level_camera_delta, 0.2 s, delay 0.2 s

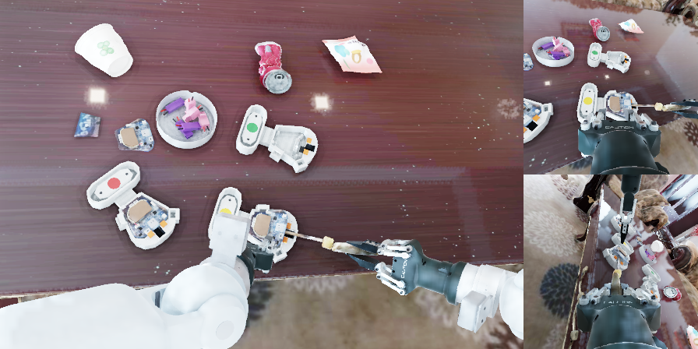R 317 818 266, -73 54 42, -6 -67 74, 20. L 144 808 278, 34 75 57, 94 -24 -25, 40. Camera 866, 17 89 43, 98 -19 0

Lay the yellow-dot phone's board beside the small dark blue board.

R500500500500500500480 L501498502501500500501
